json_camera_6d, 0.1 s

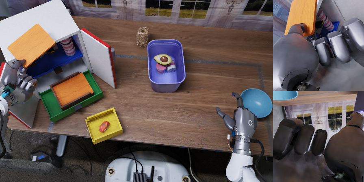R 382 56 1035, -23 -45 86, -73 67 15, 77, tips -67 -120 237, -65 -209 236, -22 -139 132, -6 -145 127, 10 -152 120. L -403 -107 880, 32 -91 26, 12 31 94, 4, tips -46 162 217, -47 174 219, -24 151 121, -4 154 117, 18 153 117. Camera 1118, 0 -45 -90
{"right": {"position": [0.382, 0.056, 1.035], "rotation": [0.646, 0.594, 0.479, -0.727, 0.669, 0.151], "gripper": 0.077, "thumb": [-0.067, -0.120, 0.237], "index": [-0.065, -0.209, 0.236], "middle": [-0.022, -0.139, 0.132], "ring": [-0.006, -0.145, 0.127], "little": [0.010, -0.152, 0.120]}, "left": {"position": [-0.403, -0.107, 0.880], "rotation": [0.938, 0.272, -0.214, 0.124, 0.313, 0.942], "gripper": 0.004, "thumb": [-0.046, 0.162, 0.217], "index": [-0.047, 0.174, 0.219], "middle": [-0.024, 0.151, 0.121], "ring": [-0.004, 0.154, 0.117], "little": [0.018, 0.153, 0.117]}}

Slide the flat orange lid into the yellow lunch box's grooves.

{"right": {"position": [0.382, 0.056, 1.035], "rotation": [0.645, 0.595, 0.480, -0.728, 0.669, 0.151], "gripper": 0.077, "thumb": [-0.067, -0.121, 0.237], "index": [-0.065, -0.209, 0.236], "middle": [-0.022, -0.139, 0.132], "ring": [-0.006, -0.145, 0.127], "little": [0.010, -0.152, 0.120]}, "left": {"position": [-0.400, -0.107, 0.879], "rotation": [0.935, 0.279, -0.217, 0.127, 0.308, 0.943], "gripper": 0.000, "thumb": [-0.046, 0.162, 0.217], "index": [-0.047, 0.174, 0.219], "middle": [-0.024, 0.151, 0.121], "ring": [-0.004, 0.154, 0.117], "little": [0.018, 0.153, 0.117]}}
